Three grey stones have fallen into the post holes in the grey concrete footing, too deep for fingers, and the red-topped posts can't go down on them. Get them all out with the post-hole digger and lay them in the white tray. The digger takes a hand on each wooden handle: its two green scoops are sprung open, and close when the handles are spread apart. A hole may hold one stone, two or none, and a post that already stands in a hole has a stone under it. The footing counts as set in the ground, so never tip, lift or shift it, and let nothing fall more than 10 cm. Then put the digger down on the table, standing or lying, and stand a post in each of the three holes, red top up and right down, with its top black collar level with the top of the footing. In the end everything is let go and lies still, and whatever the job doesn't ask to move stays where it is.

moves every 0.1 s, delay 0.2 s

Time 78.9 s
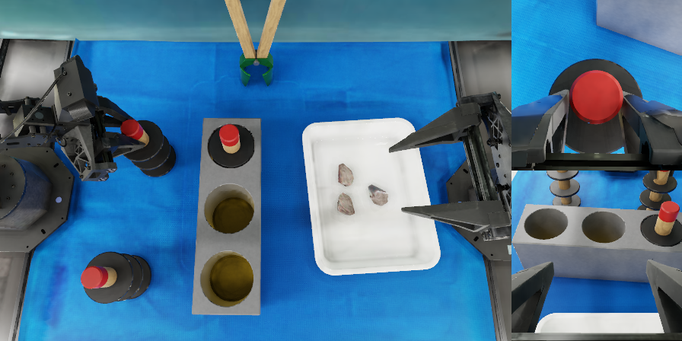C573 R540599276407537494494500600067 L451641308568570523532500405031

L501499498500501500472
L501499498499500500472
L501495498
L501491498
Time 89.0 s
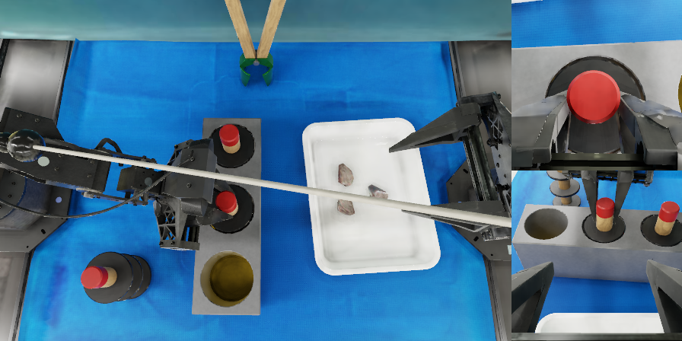C573 R540599276407537494494500600067 L491639276571570493490500400045

hold
hold
hold
L499495500
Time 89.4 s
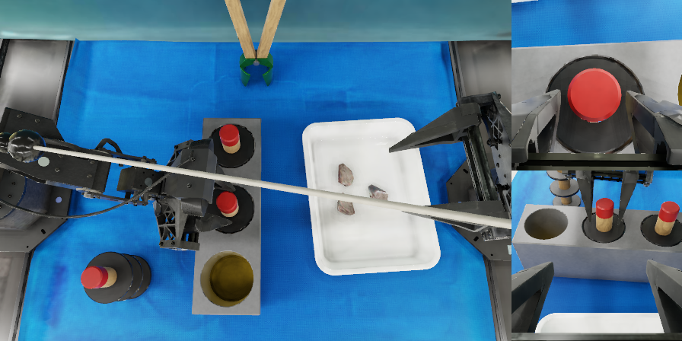C573 R540599276407537494494500600067 L491639275571570493490500400047

L497490501
L494475500500500500512
L491461500500500499512
L485451494500502498515
L477449489500504498509
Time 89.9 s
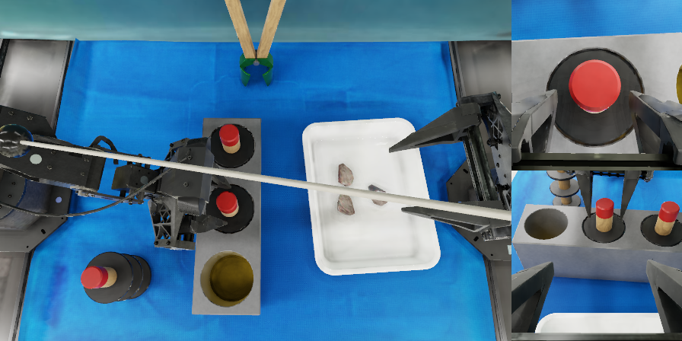C573 R540599276407537494494500600067 L488635276569572493491500400058

L472457482500507498507
L470467478500508498500
L471476477500508498500
L468485477500508499500
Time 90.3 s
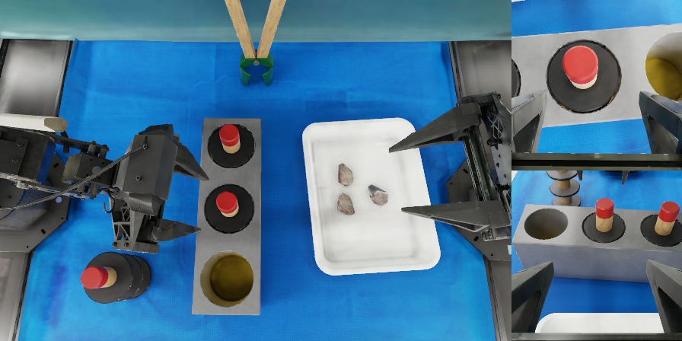C573 R540599276407537494494500600067 L479621271570571489485500401069

L464492478500509500500
L463495479500509500500
L473498485499507501500
L472500486499507501500
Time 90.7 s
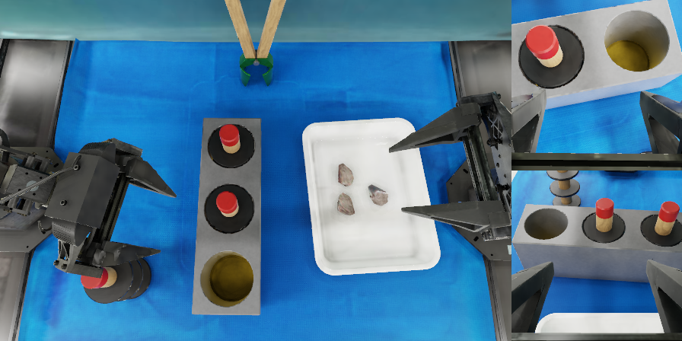C573 R540599276407537494494500600067 L470616264570570483475501403069

L468501487500508501500
L462500483500510501500
L472501487501508501500
L471504490501508501500
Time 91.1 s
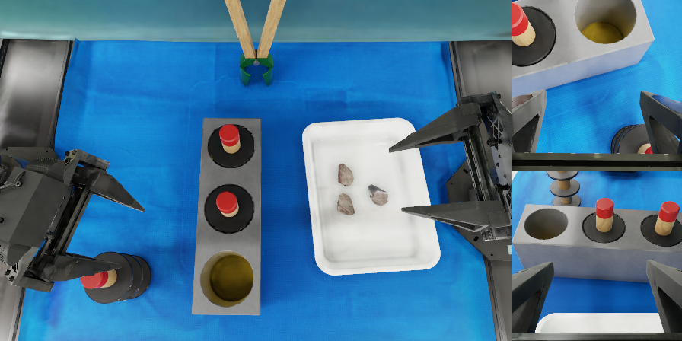C573 R540599276407537494494500600067 L457615258567569475465500406069

L466508491500509502500
L462507490500510501500
L473507492500508501500
L479511493501507502500
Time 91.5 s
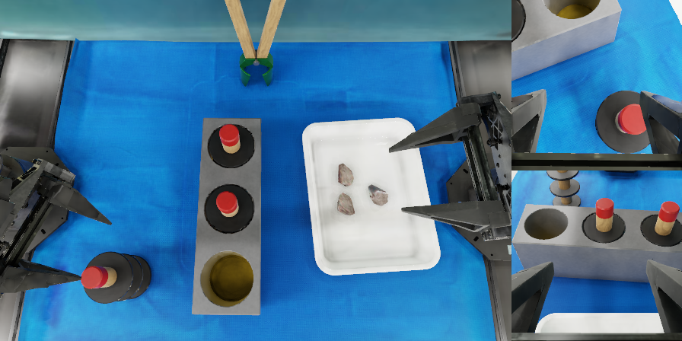C573 R540599276407537494494500600067 L446615255565569467455500411069

L482516495501506502500
L482518494501506502500
L486513495501505501500
L493514497501503501500
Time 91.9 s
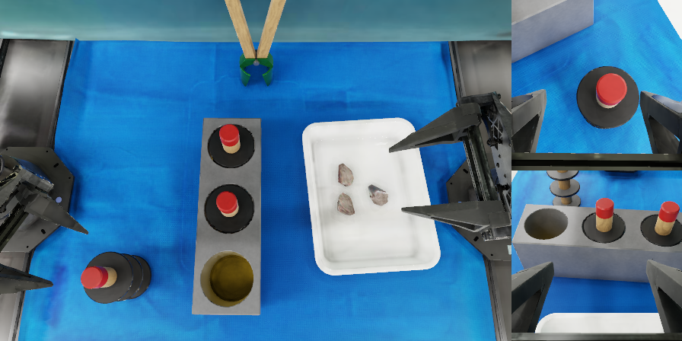C573 R540599276407537494494500600067 L439618252562569462448500414069

L497515497
L499515497
L499513497501502502500
L500512498
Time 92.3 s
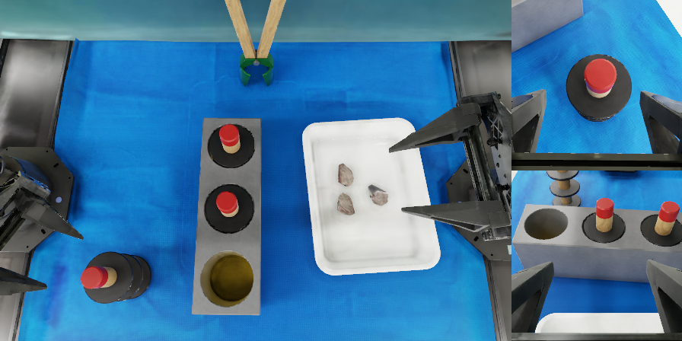C573 R540599276407537494494500600067 L437621252561569461446500416069

L501512499
L502513499
L502512500
L502509500
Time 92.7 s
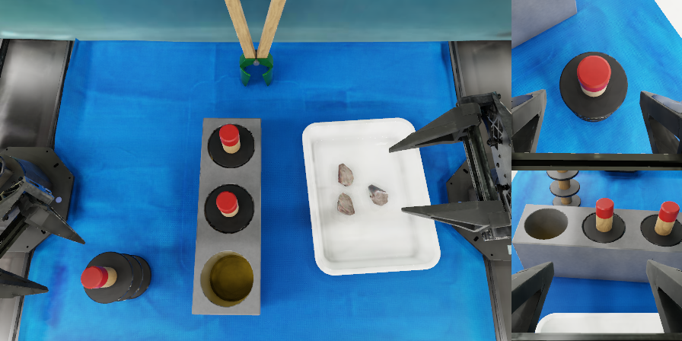C573 R540599276407537494494500600067 L436624251560569459444500417069

L501507500
L501506500
L501506500
L501506500
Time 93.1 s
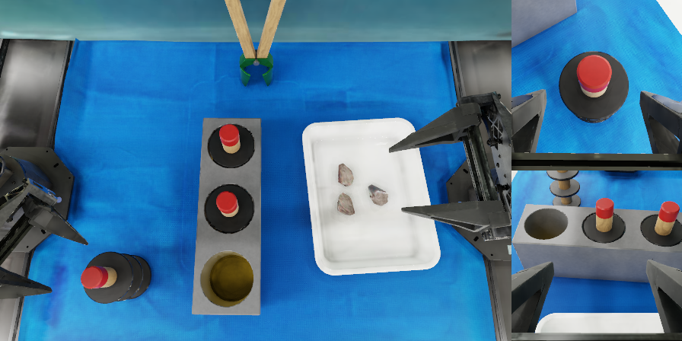C573 R540599276407537494494500600067 L436625250560569459444500417069

L501504501
L500502501
hold
hold
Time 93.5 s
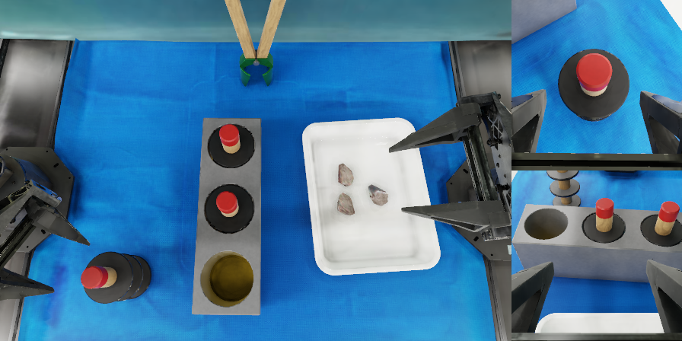C573 R540599276407537494494500600067 L437626250559570460445500417069

hold
L502506499
L504511497
L509521494500500500494
L513529492500500499494
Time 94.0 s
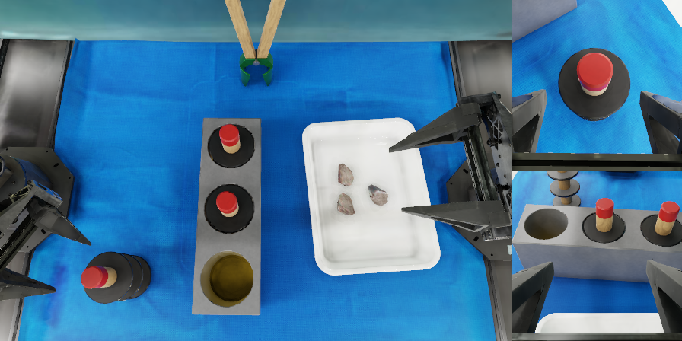C573 R540599276407537494494500600067 L437627250559570460445500417069

L514530491500500499486
L513527492500500499489
L509519493499501499488
L505511494499501499493
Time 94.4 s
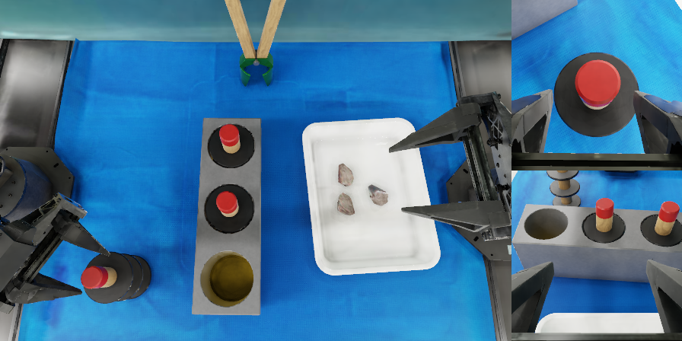C573 R540599276407537494494500600067 L442638248559571461445500416054

L503504497500500499460
L501501499500500500460
L499500499500501500466
L499499498500501499472
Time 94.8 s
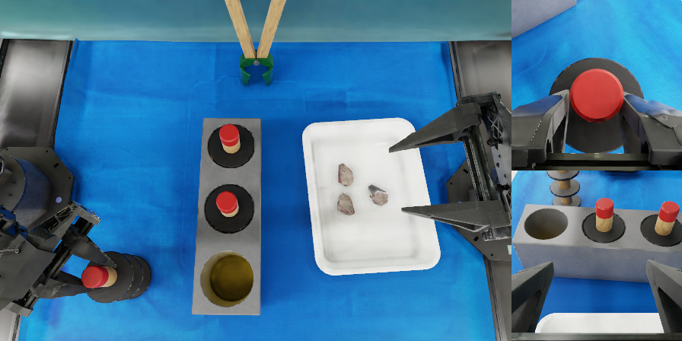C573 R540599276407537494494500600067 L443641247560570461446500416029

L499499499499500500472
L500499498499500500472
L500496499
L500492499
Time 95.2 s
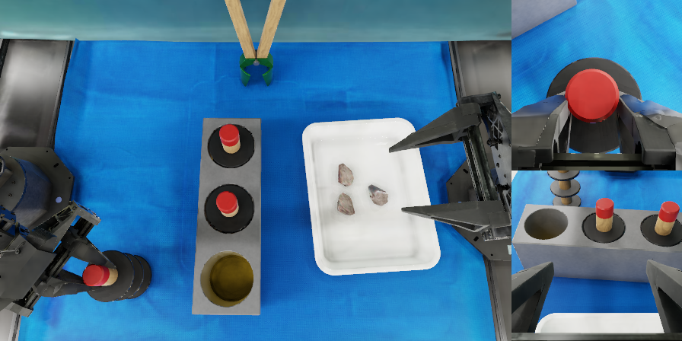C573 R540599276407537494494500600067 L443641247559570461445500416029

L503480499
L507468499
L513450498499498497490
L517439499499497497490
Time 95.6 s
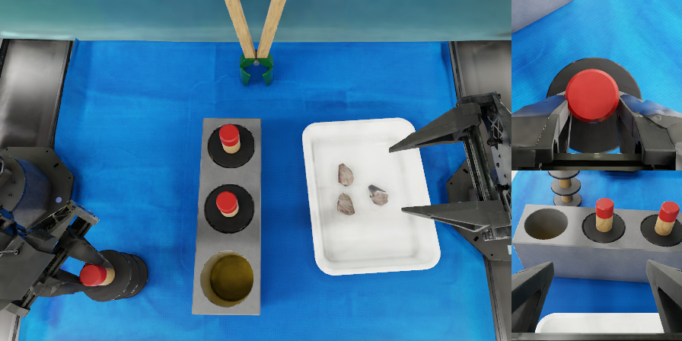C573 R540599276407537494494500600067 L443639247557572462445500417029

L521432499499496496490
L523429500498495497490
L529436500499495497490
L535444500499495497490
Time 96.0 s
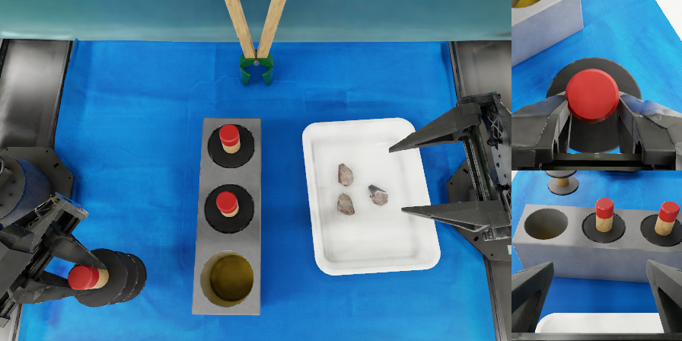C573 R540599276407537494494500600067 L448620246559572464448500415029

L541459501499494497490
L543470501499494497490
L539478501499495498490
L539482501499495497490
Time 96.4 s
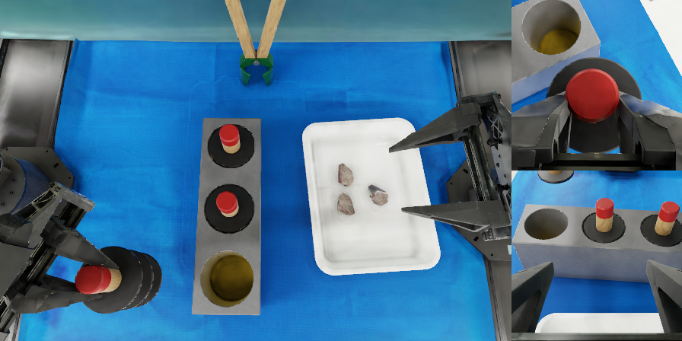C573 R540599276407537494494500600067 L461608246562572468454500411029

L542486501499495497490
L544487501499495497490
L531486501499496496490
L527488501499496496490
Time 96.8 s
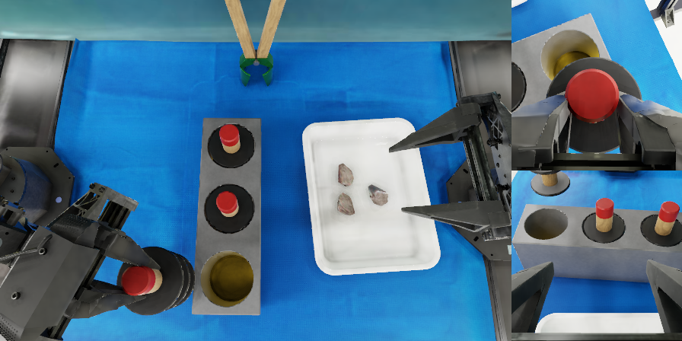C573 R540599276407537494494500600067 L474607246562573471459500409029

L526490501499497496490
L527490501499497496490
L524488502498497495490
L517486501498498495490
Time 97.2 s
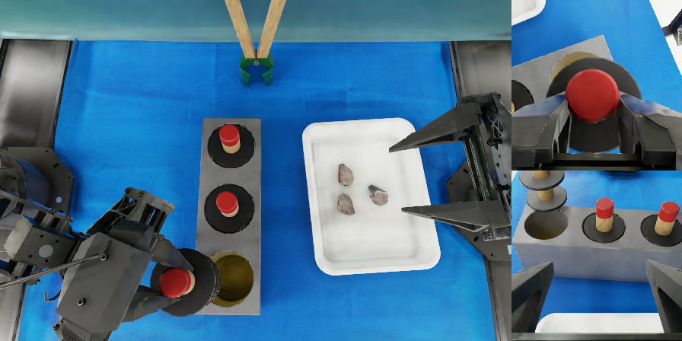C573 R540599276407537494494500600067 L482609246563573474462500408029

L514488502498498496490
L513488501499498496490
L512488502499498496490
L511487501499498496490
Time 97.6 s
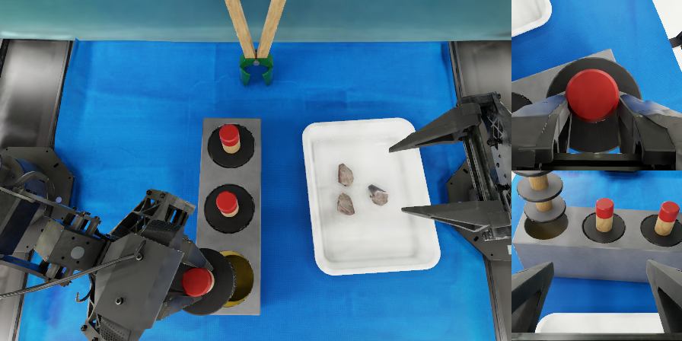C573 R540599276407537494494500600067 L486610246564573475463500407029

L512487502498498496490
L509486502498499495490
L508487502498499495490
L507488501499499495490
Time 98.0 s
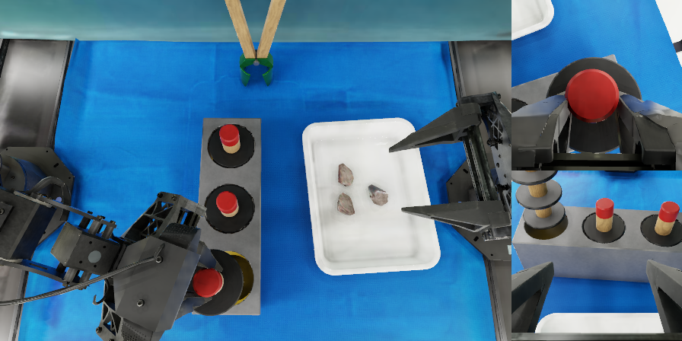C573 R540599276407537494494500600067 L489611246564573476464500407029

L506489501499499496490
L504488501499500496490
L503486501499500496490
L502486502499499496490
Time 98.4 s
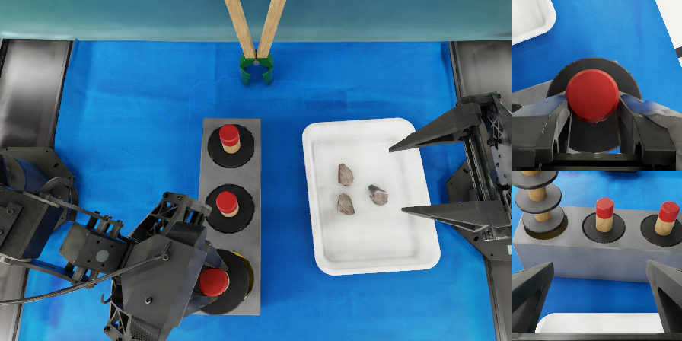C573 R540599276407537494494500600067 L490612246565572476465500406029

L502487502499499497490
L503486502499500497490
L502487501499500497490
L501489502
L500491501
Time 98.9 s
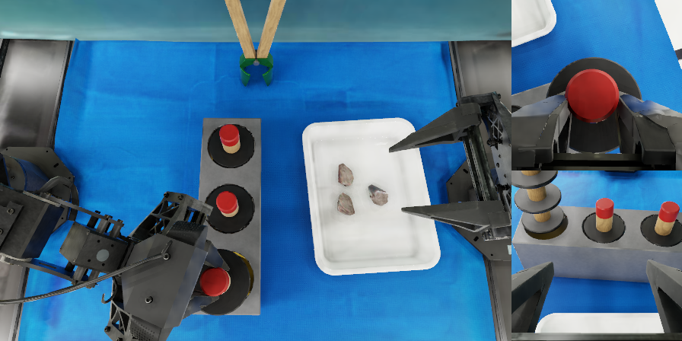C573 R540599276407537494494500600067 L491611246565571475465500406029

L500494500
L500495500
hold
hold
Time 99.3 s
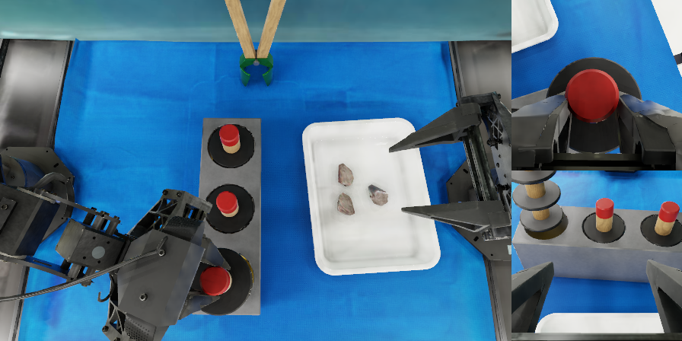C573 R540599276407537494494500600067 L491609246566570475465500406029

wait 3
L499504500
L498508501501500500490
L499508501
L497512502502499500490
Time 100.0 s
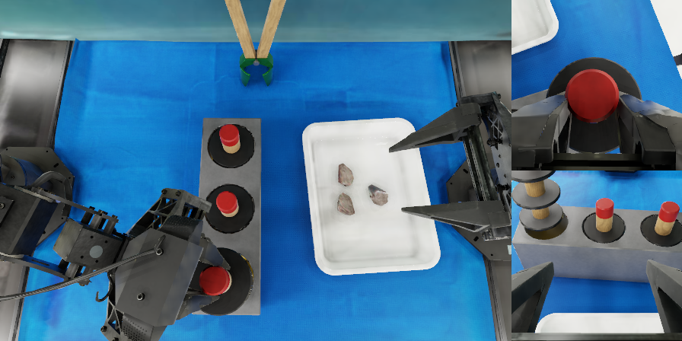C573 R540599276407537494494500600067 L491608246567570475465500406029

L496514501
L496515500502500501490
L496512498
L496510498
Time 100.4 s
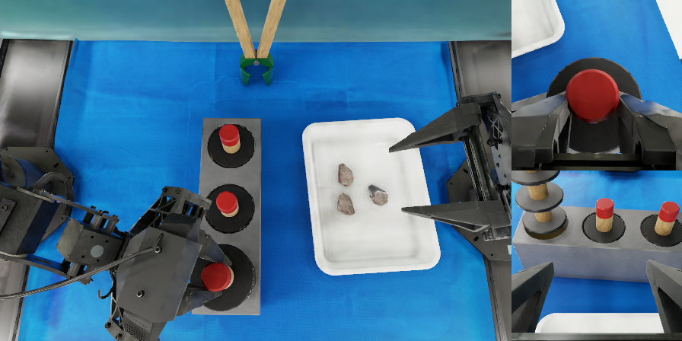C573 R540599276407537494494500600067 L491610248569569477466502406029

L496509497
L496509497
L496508497
L496508497
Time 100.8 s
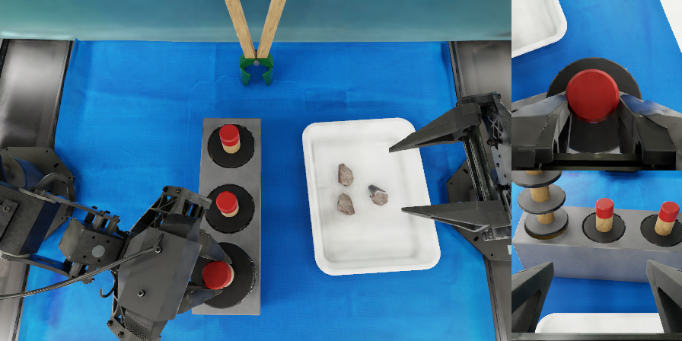C573 R540599276407537494494500600067 L491610248569569478466503406029

L497506497
L498505498
L500502500
L500502501
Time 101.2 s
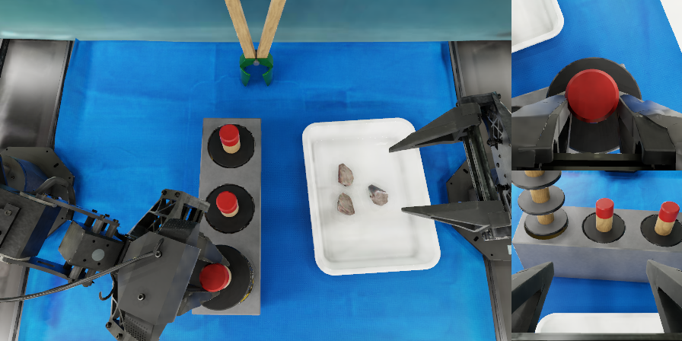C573 R540599276407537494494500600067 L490612247568570477466503406029

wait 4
L500502500
L500503500
L500508499
L500514499
L500523499
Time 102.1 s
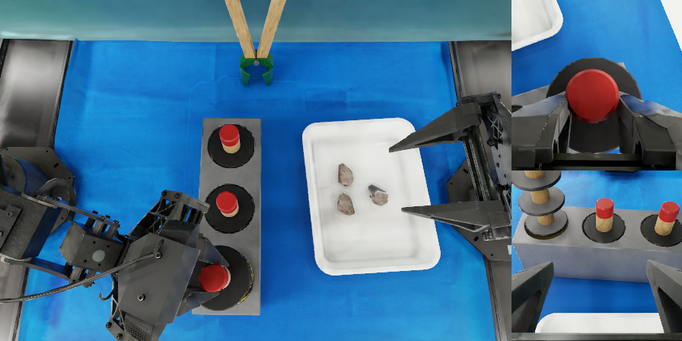C573 R540599276407537494494500600067 L490613247568570477466503406029

L500531498
L501539499
L501539499
L500529500
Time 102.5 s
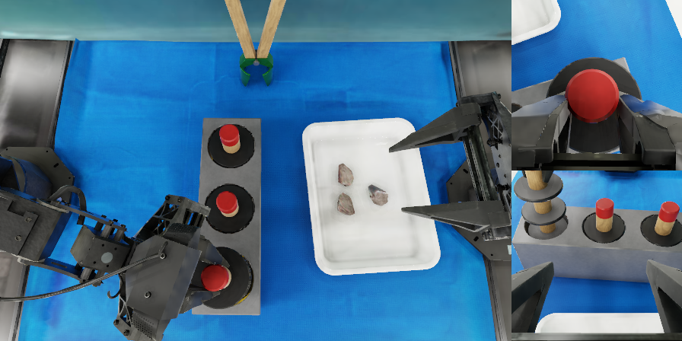C573 R540599276407537494494500600067 L490621247568569477466503406029

L501525499
L501525499
L500526500
L500520500
